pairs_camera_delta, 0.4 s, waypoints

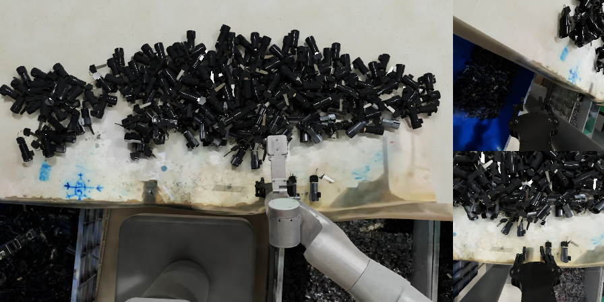R 110 75 1234, 0 -26 97, 100 -4 -1, 39. L -508 217 1291, 33 -31 89, 81 -39 -44, 42. Camera 1292, -1 -8 -100

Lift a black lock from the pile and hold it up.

R: position x=-33 y=-27 z=+0 rotation rx=+0.1 ry=-0.5 rz=-1.9 grip=+1 | L: position x=+19 y=-23 z=-64 rotation rx=+4.2 ry=+8.6 rz=+8.7 grip=+1
